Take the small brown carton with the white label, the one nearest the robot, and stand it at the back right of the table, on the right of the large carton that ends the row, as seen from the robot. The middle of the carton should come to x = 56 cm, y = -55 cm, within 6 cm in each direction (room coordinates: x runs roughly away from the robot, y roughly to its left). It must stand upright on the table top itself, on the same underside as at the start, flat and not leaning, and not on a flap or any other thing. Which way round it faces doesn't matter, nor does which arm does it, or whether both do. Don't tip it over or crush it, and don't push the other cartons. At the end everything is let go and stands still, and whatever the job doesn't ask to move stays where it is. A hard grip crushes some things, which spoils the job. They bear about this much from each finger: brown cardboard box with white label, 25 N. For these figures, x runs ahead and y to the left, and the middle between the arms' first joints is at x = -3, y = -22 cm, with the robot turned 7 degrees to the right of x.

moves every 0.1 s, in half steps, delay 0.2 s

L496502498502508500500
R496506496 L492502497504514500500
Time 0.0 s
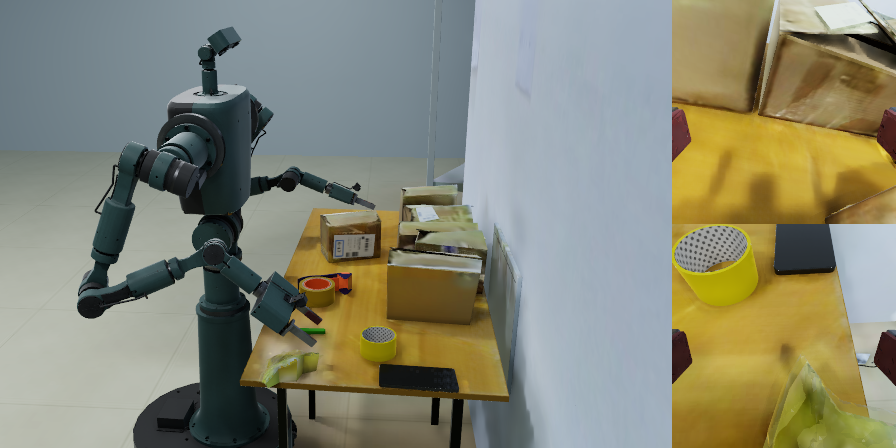C520 R490691595578563493489503401086e365672597 L531686799593536490500473404086e393678809

R496506496 L485506495506524499500
R498504496 L481508494508532499500
L477508492510534501500
L477508492510534501500
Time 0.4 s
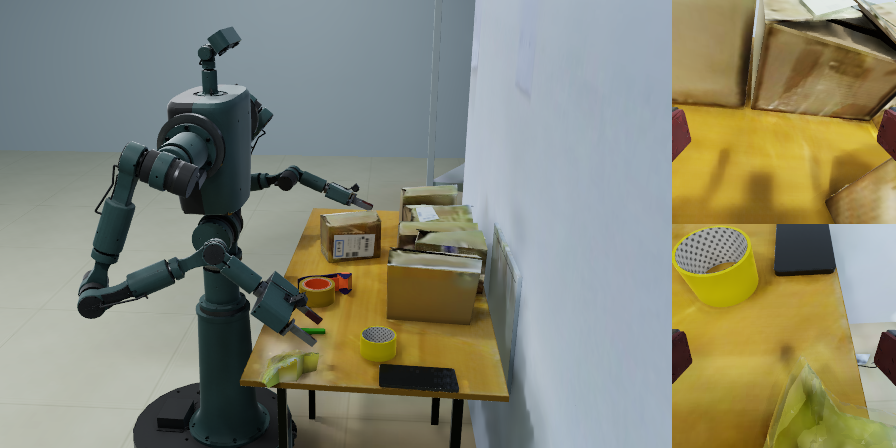C520 R490691595578563493489503401086e365672597 L529687799590537476484477404086e393674826

L479510492510534501495
L479510494510534501495
L479510492510534499500
L477512492510534499500
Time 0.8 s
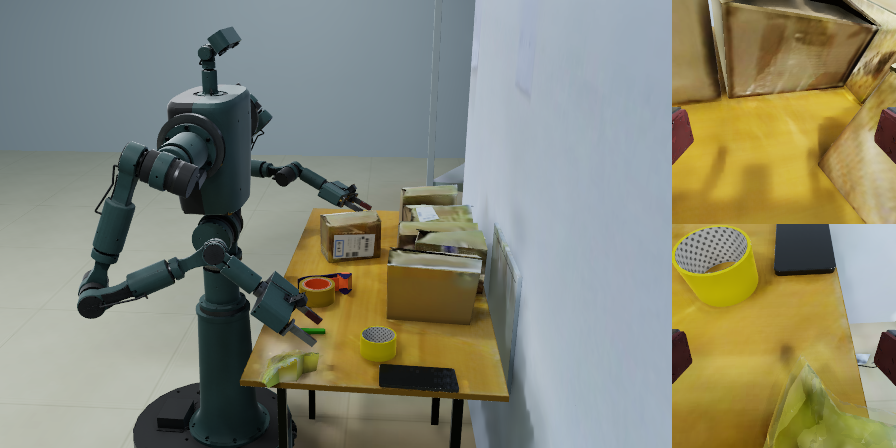C520 R490691595578563493489503401086e365672597 L524689797581540457461483410082e398660854

L477512492510534501500
L479510490510534501500
L479512488510534501495
L476514486510534501495
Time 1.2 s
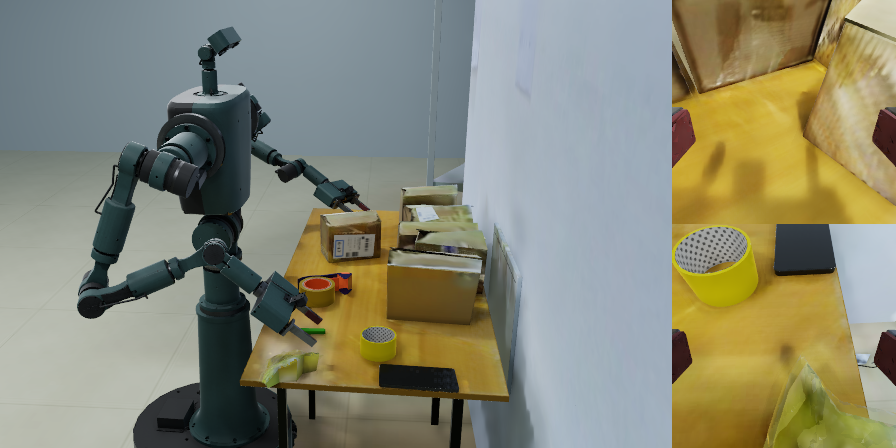C520 R490691595578563493489503401086e365672597 L520691795569543442439490421082e410641874

L474516485508530501500
L476518484508526501500
L478518486506522501500
L478516484506522499500
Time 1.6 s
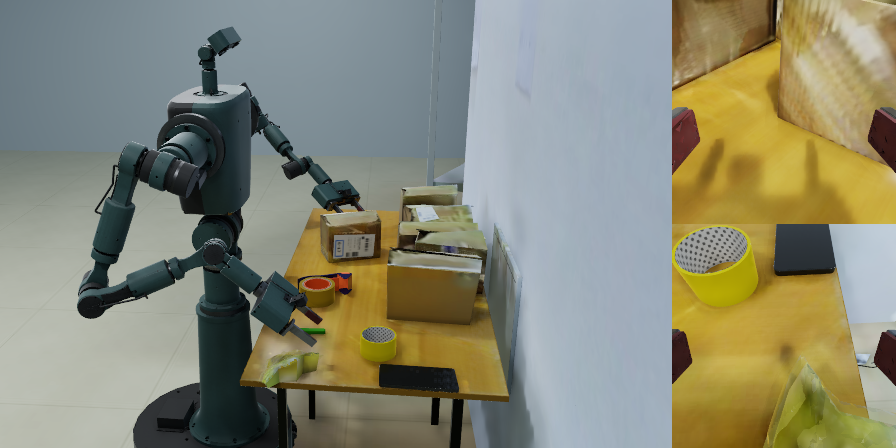C520 R490691595578563493489503401086e365672597 L516694792554548431423495436078e425626883

L478516484506522499500
L480516484506522501500
L480516484506524501494
L480518482506524499494
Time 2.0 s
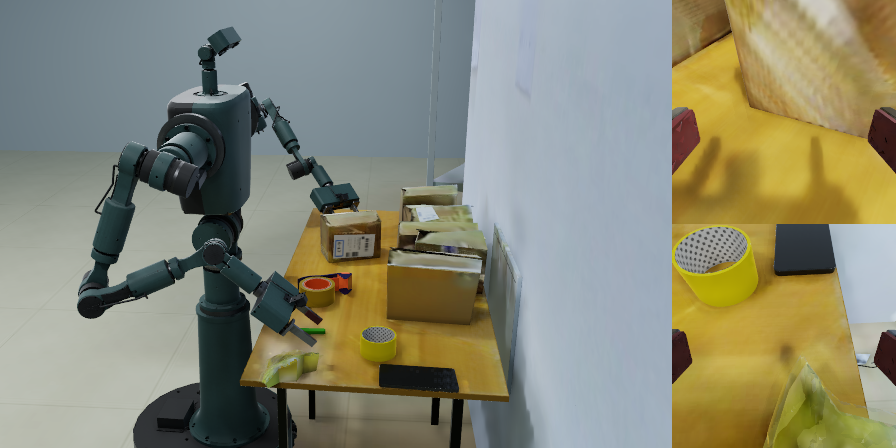C520 R490691595578563493489503401086e365672597 L512697789543551426414498449077e436619884

L478518482506522499500
L484514482506524501500
L484516480506526501500
L488510481504522500500
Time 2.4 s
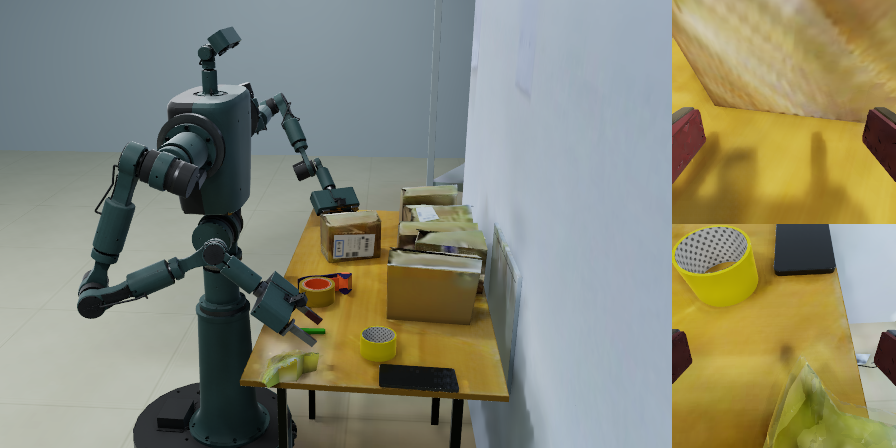C520 R490691595578563493489503401086e365672597 L508701786529555422406499465072e447614883

L496504480502518500500
L504502478500520500500
L506502475500522500500
L507500473500520500500
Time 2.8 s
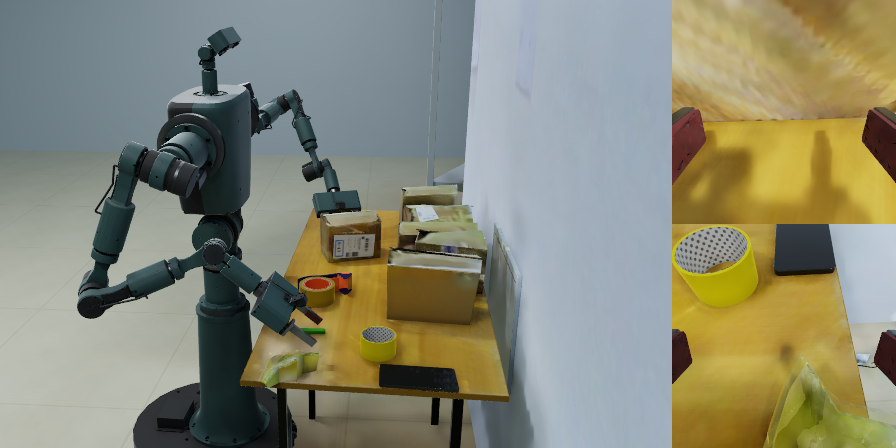C520 R490691595578563493489503401086e365672597 L507703781517557420402500480072e459611879

L507498473498520500500
L508500475498520500500
L508500475500520500500
L508498475500520500500
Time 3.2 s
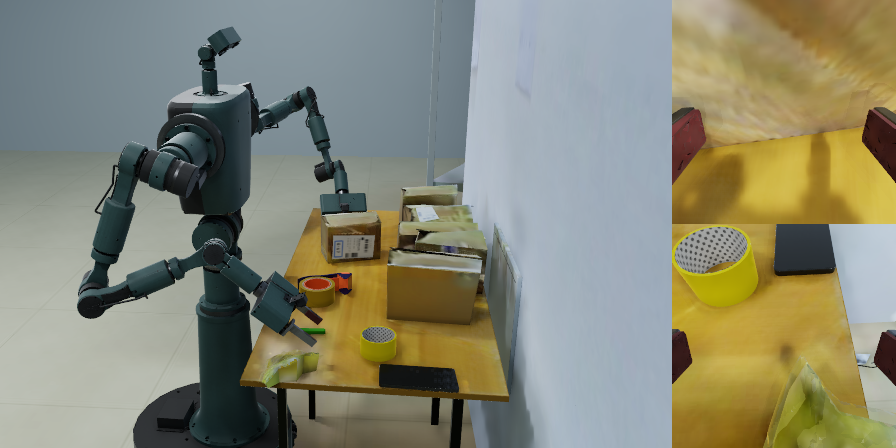C520 R490691595578563493489503401086e365672597 L509703776505557418400501495072e473607872

L508498475500522502500
L508500475500520502500
L487474515500512500500
L466446556
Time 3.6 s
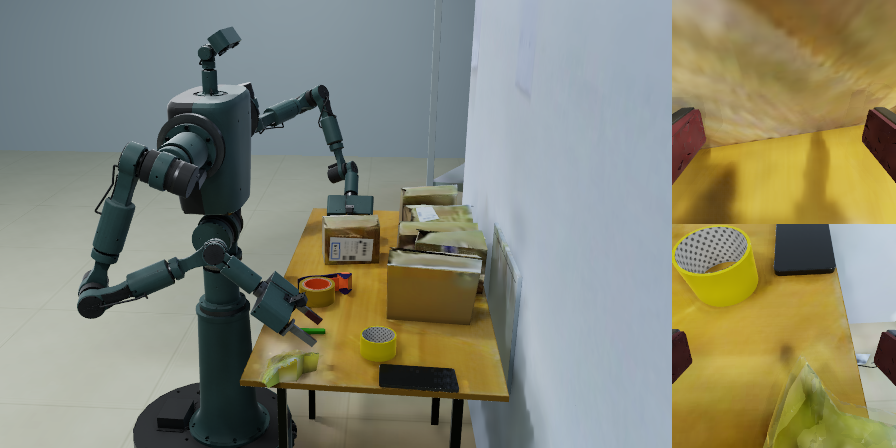C520 R490691595578563493489503401086e365672597 L511703771492557418401501510072e480603867

L465434572
L467432572
L486458540
L503482506
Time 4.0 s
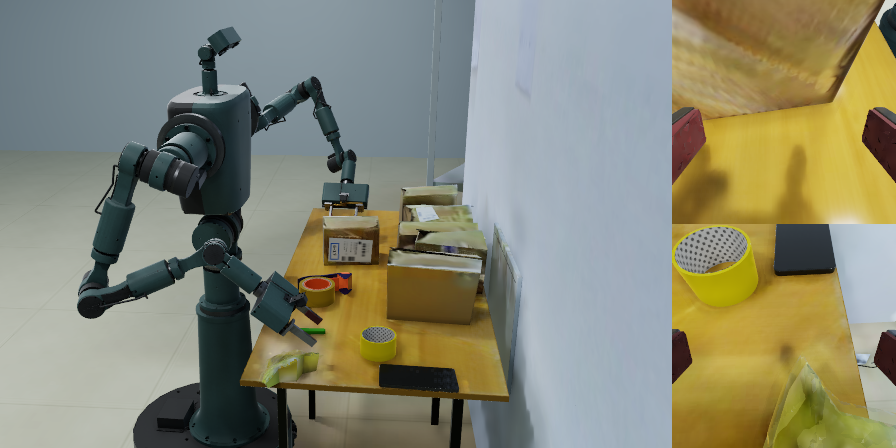C520 R490691595578563493489503401086e365672597 L503692785490558419401499511072e473598873

hold
hold
hold
hold
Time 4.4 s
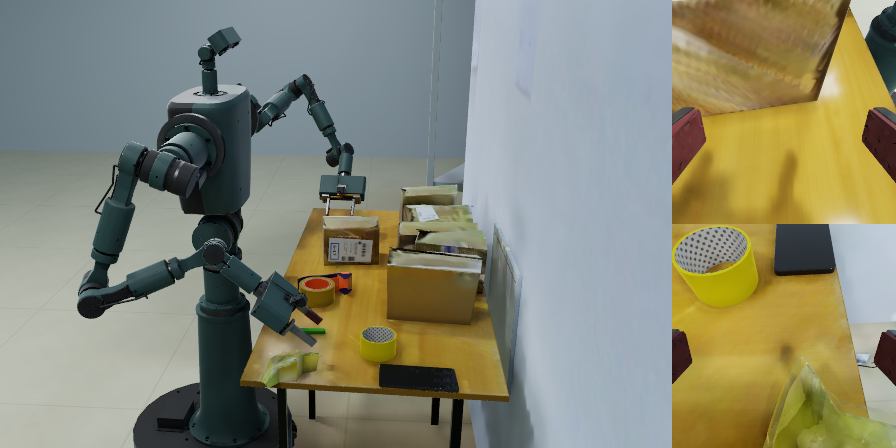C520 R490691595578563493489503401086e365672597 L503690786491557418401500512072e467598877

R504498502e502500502
R515494505503502494500e506504501
R531486509507506487500e511506505
R546480515508508481500e519512506
R559470526511506475500e525514508
R568462535513504473500e531518509
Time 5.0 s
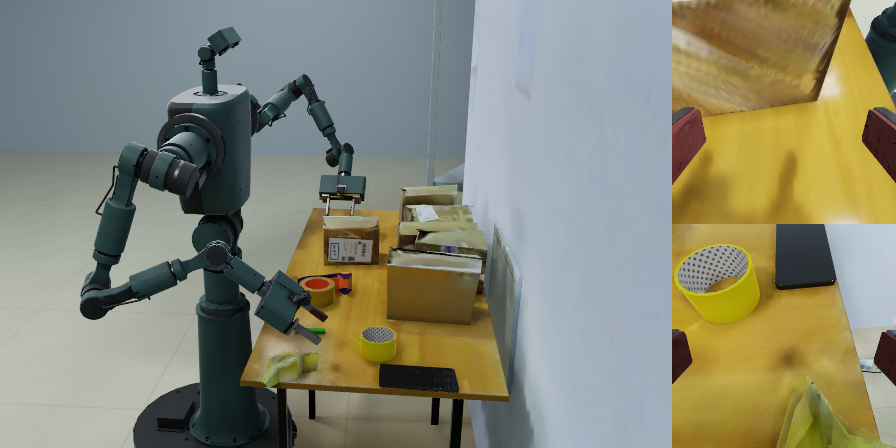C520 R496689596582556492485508401086e368674598 L503689786491557418401500512072e467598877

R575454545517504468500e539520510
R578444558520500464500e541520512
R578438574522494462500e546520513
R576430591522490462500e550520513
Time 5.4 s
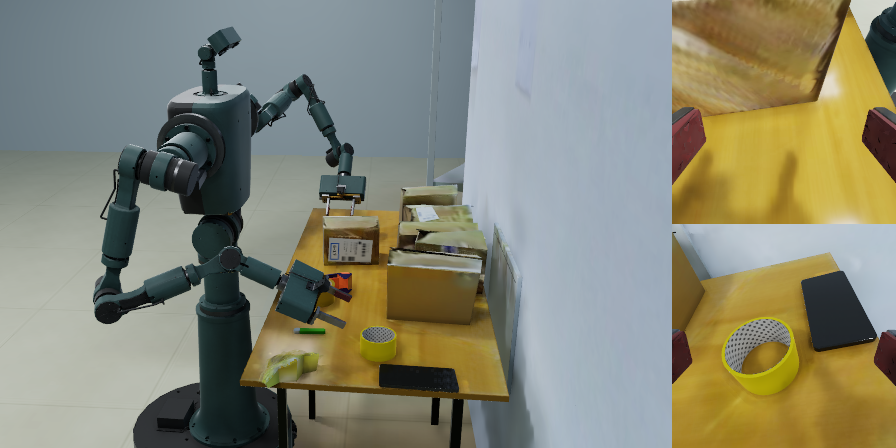C520 R511679605593536496487524404086e375677600 L503689786491557418401500512072e467598877

R567426608524482461500e554520513
R557426625526476463500e554518515
R542430638525470467500e556516514
R527434650523462469500e558514514
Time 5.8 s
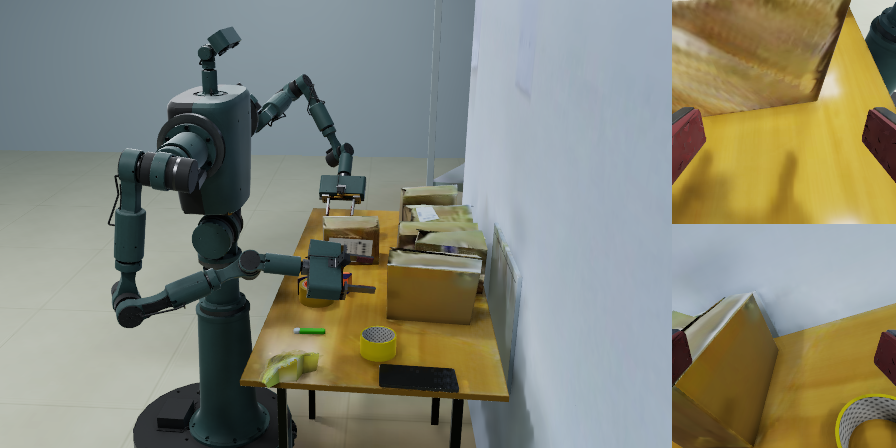C520 R525664628599508512508544410086e386681602 L503689786491557418401500512072e467598877

R514444657521458474500e556510514
R498454661518454480500e558508514
R484466658513452487500e556506514
R471478652511452493500e552504513
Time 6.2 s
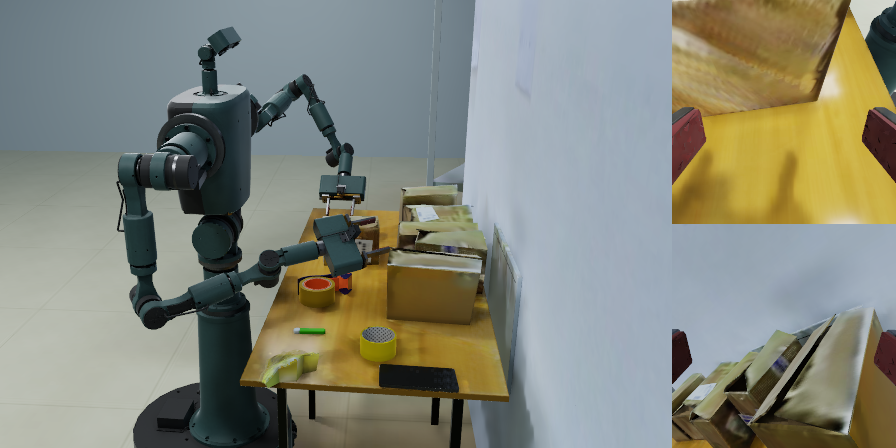C520 R528652661590486541542553426086e398683605 L503689786491557418401500512072e467598877

R464492640510452497500e546502515
R459504627504456498500e540500518
R457512609500460502500e537500512
R459516589498466504500e533498507
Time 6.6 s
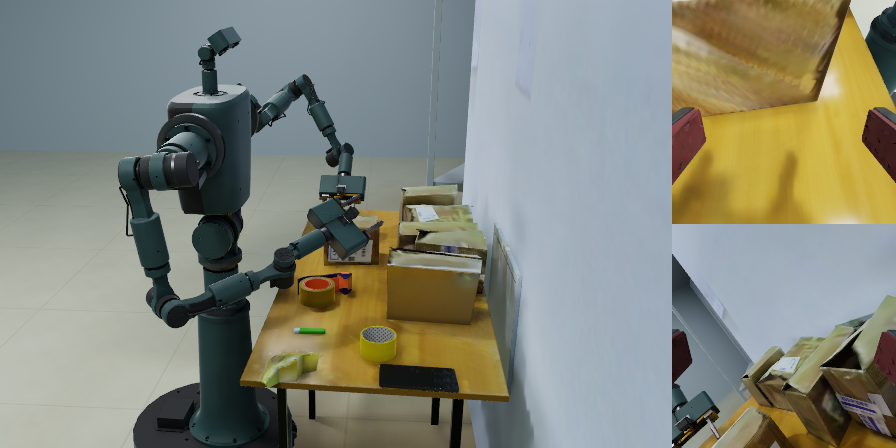C520 R521650691570479568566556449086e408684608 L503689786491557418401500512072e467598877

R467516568496474502500e527498507
R475514549498480504500e519498506
R485508528498488502500e510500503
R495502511e504500502
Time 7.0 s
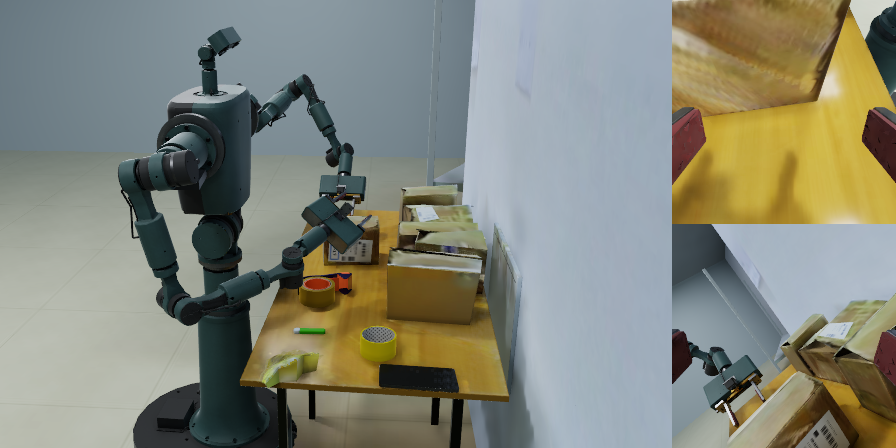C520 R514653706555482582573558463086e413684609 L503689786491557418401500512072e467598877

hold
hold
hold
hold
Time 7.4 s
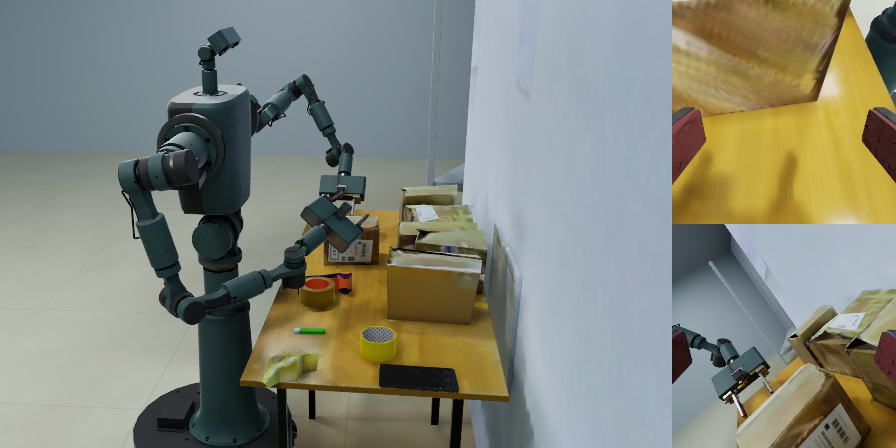C520 R513654708553483583574558465086e415684611 L503689786491557418401500512072e467598877

R500500502e500500502
R501498512502496504500e509500507
R504496524503492506500e521498512
R507494533503488508500e532496519
R509494545503486510500e543494524
R510494555501482512500e551490529
R508494561500478516500e558486534
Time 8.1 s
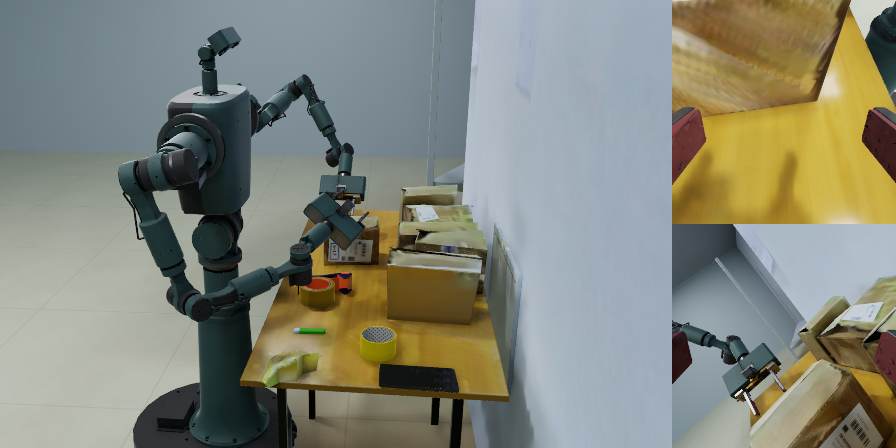C520 R514653714548484587572563472086e421683614 L503689786491557418401500512072e467598877

R507494568498478518500e564480536
R506496574496476521500e568476539
R502498576492474525500e571470543
R500500578489476527500e571464545
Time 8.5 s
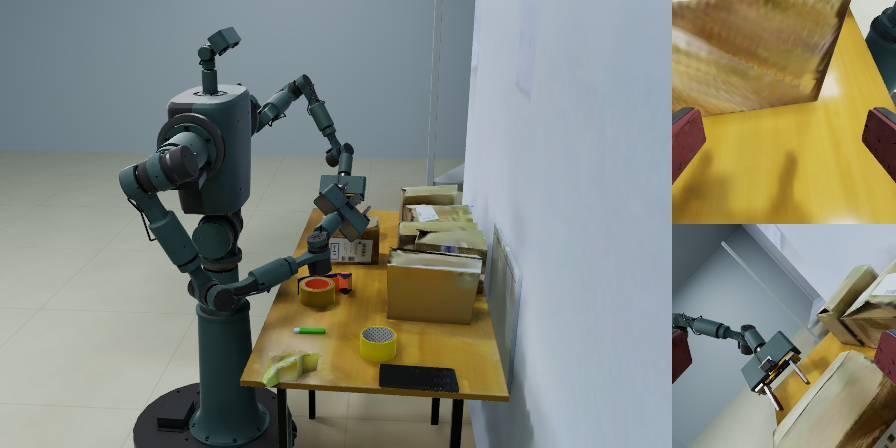C520 R516653729534492594566573483086e434679621 L503689786491557418401500512072e467598877

R498504577485478528500e569458545
R491510573483478530500e565454546
R489512567479480532500e561450546
R486516562475484533500e557446546
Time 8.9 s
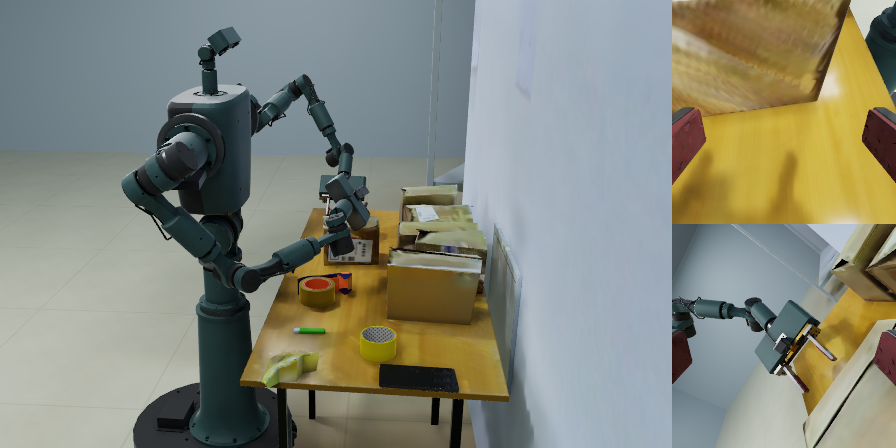C520 R515655745517508598550585485086e447670630 L503689786491557418401500512072e467598877

R483518554471486531500e551444545
R482522544471490529500e544444542
R484522536471494527500e538446538
R485524528468496525500e532446537
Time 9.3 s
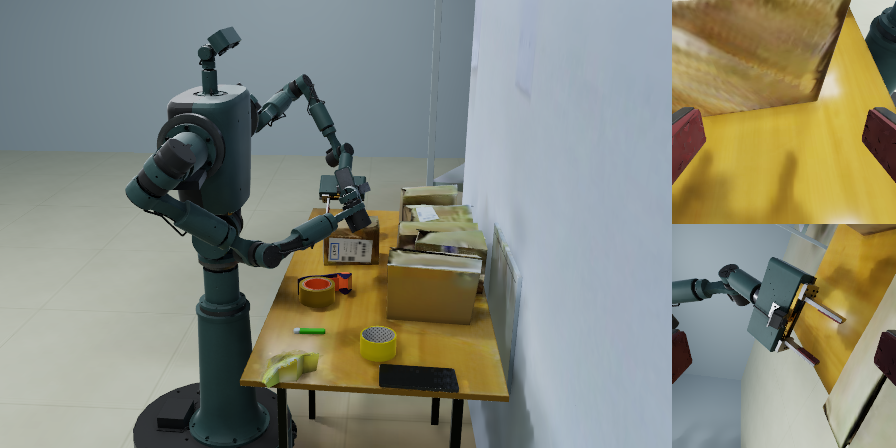C520 R512659756503530595529591471086e458659639 L503689786491557418401500512072e467598877

R484522520470500523500e526450536
R485520514474502519500e519458528
R489518509476502517500e515462525
R492514505479504512500e512468521
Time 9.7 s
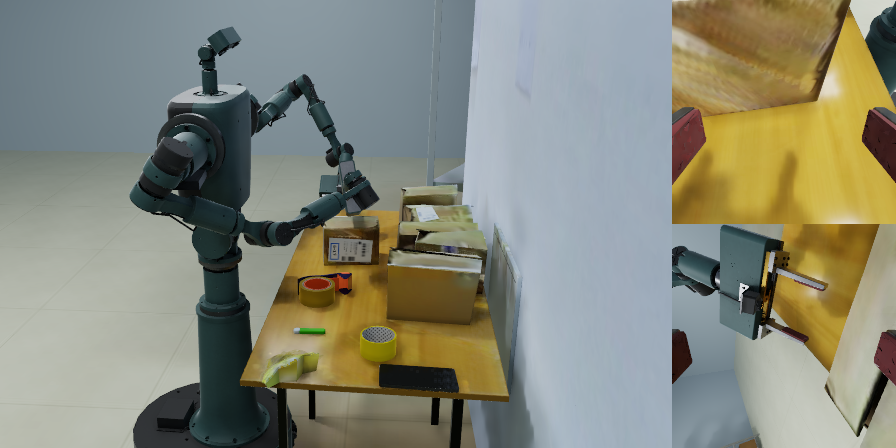C520 R509665760496550587513586451086e464650646 L503689786491557418401500512072e467598877

R494510503485504508500e507478513
R496508500492502505500e503488508
Re500496504
hold
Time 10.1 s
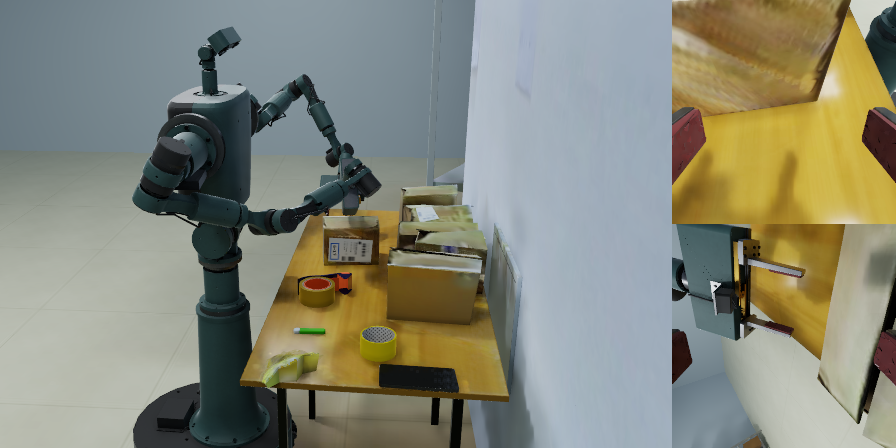C520 R508667760494558581505581442086e466645649 L503689786491557418401500512072e467598877

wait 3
R498500500
R496502498
R494504499
R494504499
R494504499500498498500
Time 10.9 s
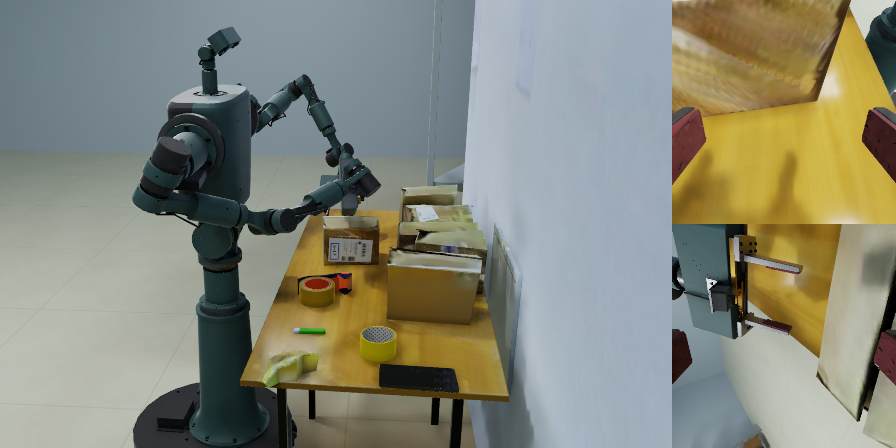C520 R507667761494558581505581442086e465645649 L503689786491557418401500512072e467598877

R496502498
R496502498
R496504498
R496506498
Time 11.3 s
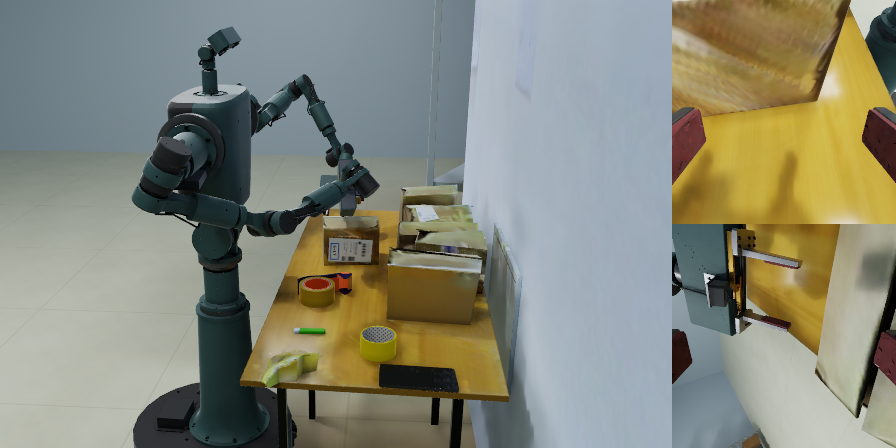C520 R506668760494559581506581442086e465646649 L503689786491557418401500512072e467598877

R496506500
R496504500
R498504500
R500506500
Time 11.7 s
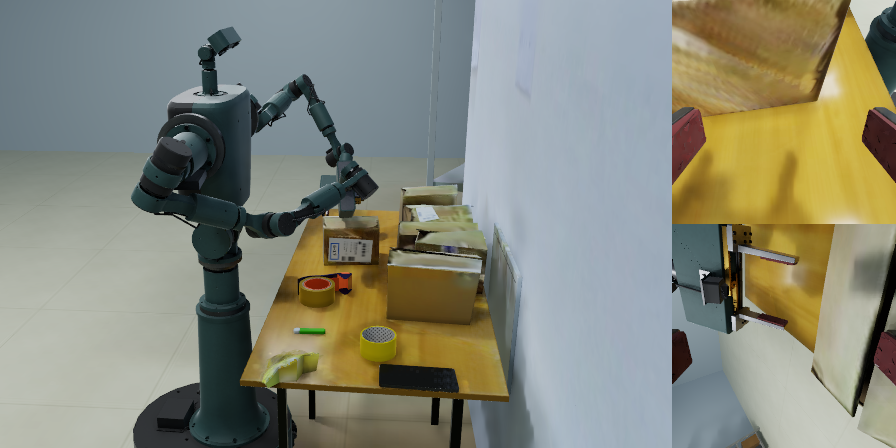C520 R505669760494559581506581442086e464647649 L503689786491557418401500512072e467598877

R500506500
R498504502
R500506502
R500506502
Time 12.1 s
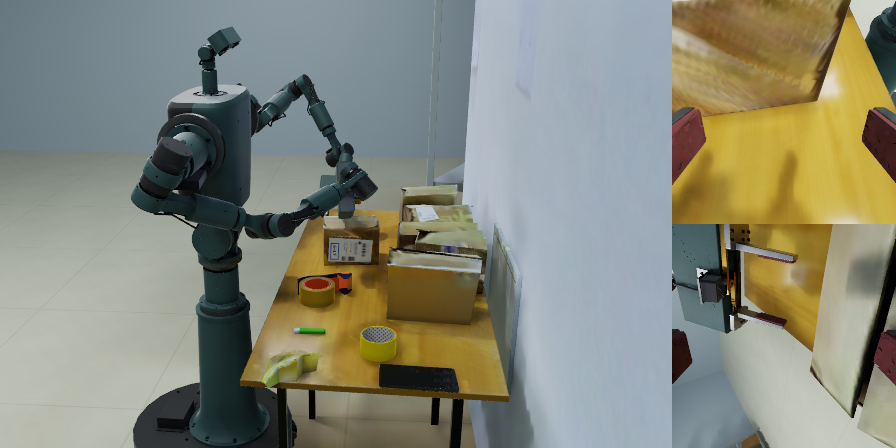C520 R505670760494559581506581442086e464647649 L503689786491557418401500512072e467598877

R500506502
R500506502
R500506502
R498506502
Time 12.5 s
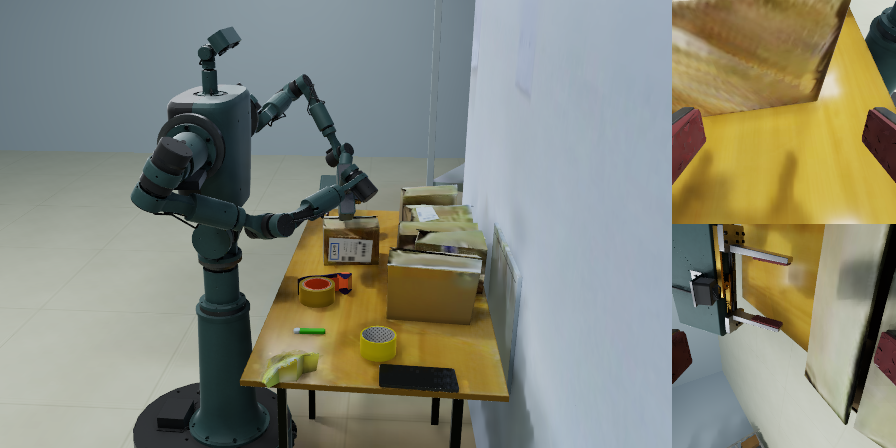C520 R505671760494559581506581441086e463648649 L503689786491557418401500512072e467598877

R500506500e493502509
R500504500
R498504502
R500506500
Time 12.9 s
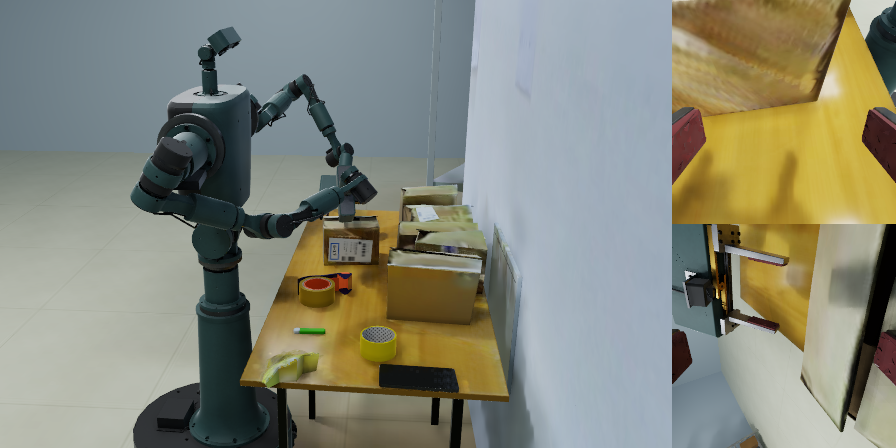C520 R505673761494559580506581441086e463648650 L503689786491557418401500512072e467598877

R500506500
R500500500
R500500500
hold
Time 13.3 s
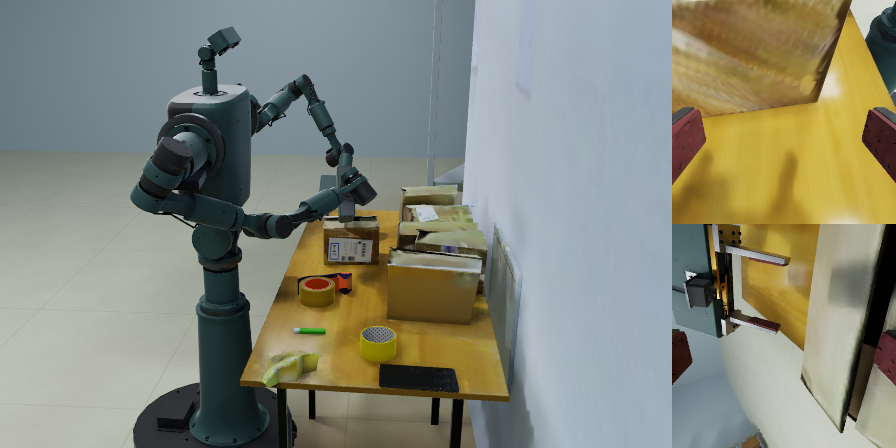C520 R505673761494558581506581442086e462648650 L503689786491557418401500512072e467598877

hold
R500496500
R500490502500502502500
R505492508
R507496511
R505498510
R505498508
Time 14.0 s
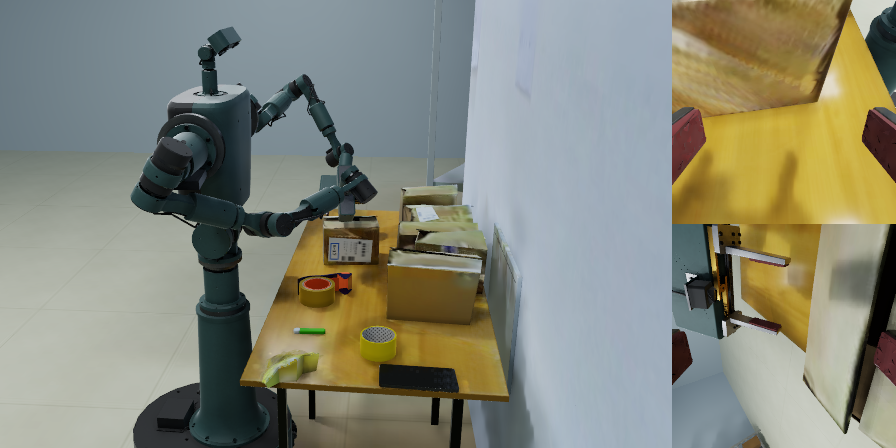C520 R506673762494559580505581441086e463647651 L503689786491557418401500512072e467598877

R505500510
R505500510
R501492508499496494500
R499486510501494488500
